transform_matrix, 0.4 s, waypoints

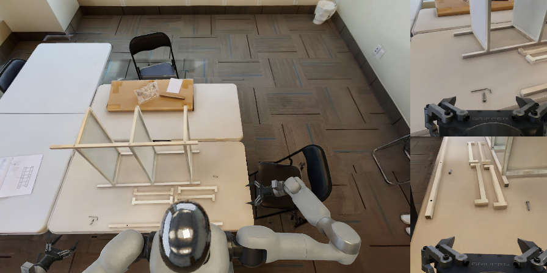R 318 -299 111, 8 76 -64, 100 -10 0, 102. L 86 658 122, 81 -23 -53, -27 -96 0, 101. Camera -97 -46 1387, 55 -1 -84, -1 -100 1
right matrix: 0.060 0.995 0.078 0.318 0.641 -0.098 0.761 -0.299 0.765 0.004 -0.644 0.111; gripper: 0.102
left matrix: 0.512 -0.275 0.814 0.086 -0.147 -0.962 -0.232 0.658 0.846 -0.001 -0.533 0.122; gripper: 0.101

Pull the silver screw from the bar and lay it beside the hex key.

done
